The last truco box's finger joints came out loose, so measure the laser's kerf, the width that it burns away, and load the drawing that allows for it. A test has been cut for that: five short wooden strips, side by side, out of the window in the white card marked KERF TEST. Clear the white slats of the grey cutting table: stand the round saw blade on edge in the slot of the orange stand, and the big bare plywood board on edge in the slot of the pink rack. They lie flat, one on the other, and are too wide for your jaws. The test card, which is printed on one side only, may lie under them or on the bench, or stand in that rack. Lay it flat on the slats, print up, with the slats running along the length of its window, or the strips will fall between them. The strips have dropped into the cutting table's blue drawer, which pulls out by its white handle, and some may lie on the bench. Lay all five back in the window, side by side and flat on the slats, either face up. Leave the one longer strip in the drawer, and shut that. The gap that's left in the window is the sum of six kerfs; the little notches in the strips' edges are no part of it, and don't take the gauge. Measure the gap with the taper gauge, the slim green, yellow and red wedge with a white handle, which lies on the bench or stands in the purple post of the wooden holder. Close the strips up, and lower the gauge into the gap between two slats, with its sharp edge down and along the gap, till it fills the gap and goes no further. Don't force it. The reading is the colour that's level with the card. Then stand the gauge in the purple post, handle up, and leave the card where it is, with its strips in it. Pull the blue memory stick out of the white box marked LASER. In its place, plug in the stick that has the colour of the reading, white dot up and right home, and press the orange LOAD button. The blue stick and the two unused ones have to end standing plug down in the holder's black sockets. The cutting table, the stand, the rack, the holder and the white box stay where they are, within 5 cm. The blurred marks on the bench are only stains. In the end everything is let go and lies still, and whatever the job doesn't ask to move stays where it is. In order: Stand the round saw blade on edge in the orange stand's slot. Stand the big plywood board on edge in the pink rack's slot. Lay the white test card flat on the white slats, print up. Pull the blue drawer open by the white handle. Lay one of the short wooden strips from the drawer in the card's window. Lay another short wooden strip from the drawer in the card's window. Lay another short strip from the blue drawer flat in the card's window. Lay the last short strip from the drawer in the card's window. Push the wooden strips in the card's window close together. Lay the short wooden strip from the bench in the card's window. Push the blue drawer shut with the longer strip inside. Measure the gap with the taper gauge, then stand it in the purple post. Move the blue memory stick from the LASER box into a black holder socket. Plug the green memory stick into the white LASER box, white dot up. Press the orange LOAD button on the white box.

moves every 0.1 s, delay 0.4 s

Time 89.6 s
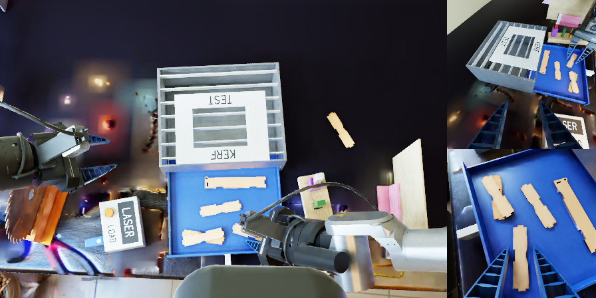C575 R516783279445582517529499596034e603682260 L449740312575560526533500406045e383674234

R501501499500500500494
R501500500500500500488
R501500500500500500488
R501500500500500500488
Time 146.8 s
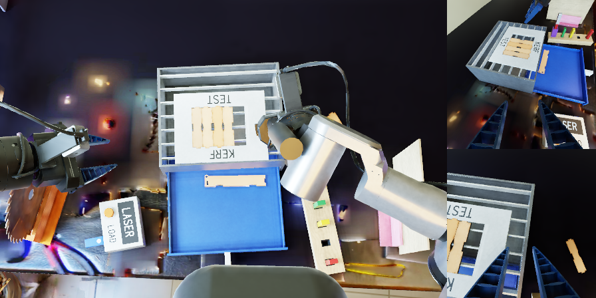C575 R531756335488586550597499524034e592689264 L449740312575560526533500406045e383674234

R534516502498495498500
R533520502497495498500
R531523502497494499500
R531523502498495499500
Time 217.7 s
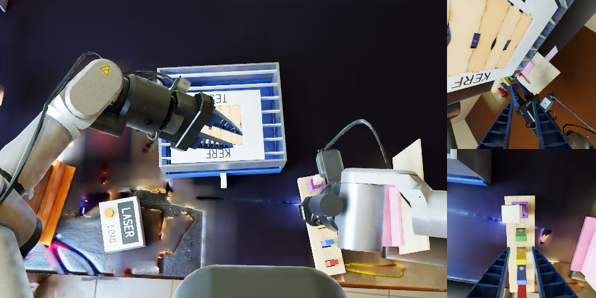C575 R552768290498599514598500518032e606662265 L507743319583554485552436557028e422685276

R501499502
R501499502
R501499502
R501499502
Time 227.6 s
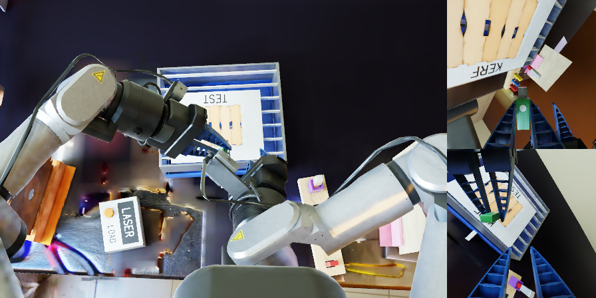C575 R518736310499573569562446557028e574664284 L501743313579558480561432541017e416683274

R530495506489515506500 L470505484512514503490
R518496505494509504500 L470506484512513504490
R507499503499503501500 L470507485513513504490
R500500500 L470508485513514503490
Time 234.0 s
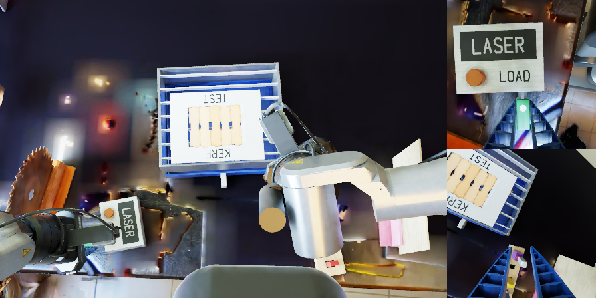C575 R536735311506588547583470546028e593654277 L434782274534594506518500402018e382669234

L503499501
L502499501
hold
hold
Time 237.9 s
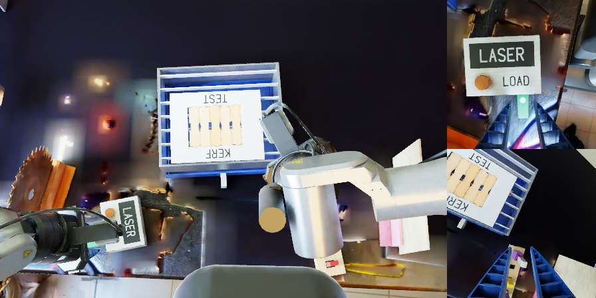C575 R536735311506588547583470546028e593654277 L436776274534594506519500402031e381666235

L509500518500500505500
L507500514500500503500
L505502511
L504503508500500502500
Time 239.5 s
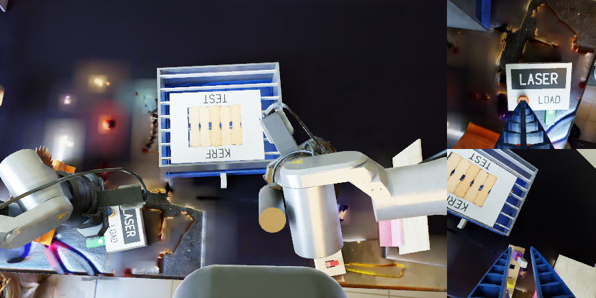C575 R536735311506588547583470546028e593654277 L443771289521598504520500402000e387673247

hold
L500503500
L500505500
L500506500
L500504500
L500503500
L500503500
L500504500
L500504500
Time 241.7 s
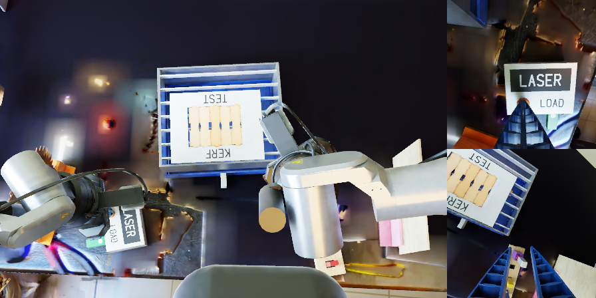C575 R536735311506588547583470546028e593654277 L443774289521598504520499402000e388675247

L506469513501500500535
L506469513501500500515
L506468513
L506468513
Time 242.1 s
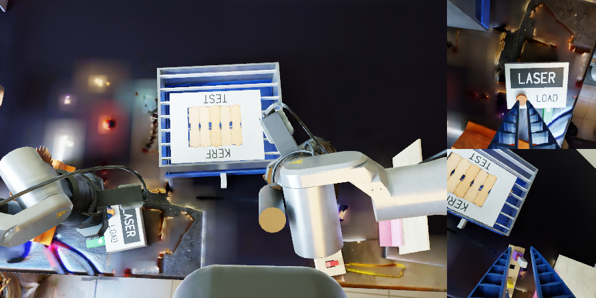C575 R536735311506588547583470546028e593654277 L443768289521598503520498402020e387672248

L504481509
L502493505
hold
hold
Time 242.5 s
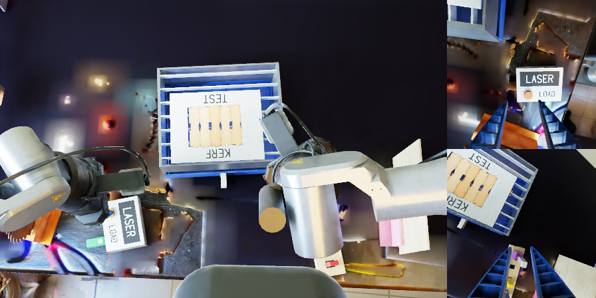C575 R536735311506588547583470546028e593654277 L446756293521598502520498402044e387667250

hold
hold
hold
hold
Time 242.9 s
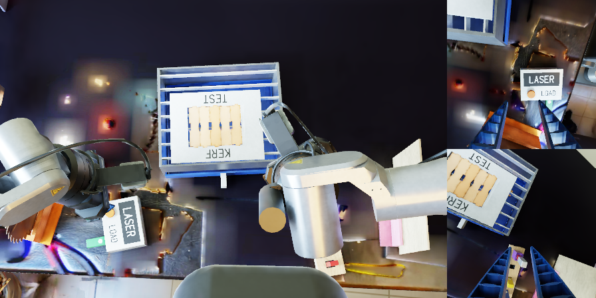C575 R536735311506588547583470546028e593654277 L446753295521598503520499402044e387665251

hold
hold
hold
hold
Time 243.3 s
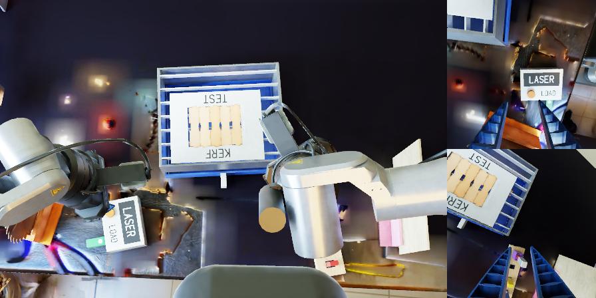C575 R536735311506588547583470546028e593654277 L446753295521598503520499402044e387665251

hold
hold
hold
hold
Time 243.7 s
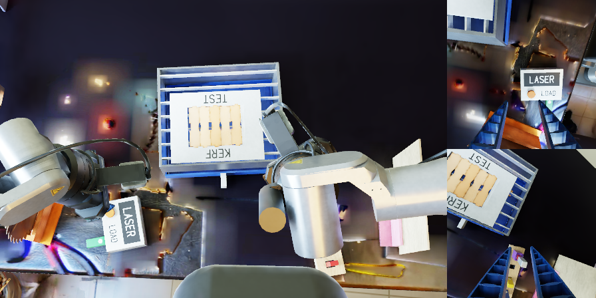C575 R536735311506588547583470546028e593654277 L446753295521598503520499402044e387665251

done
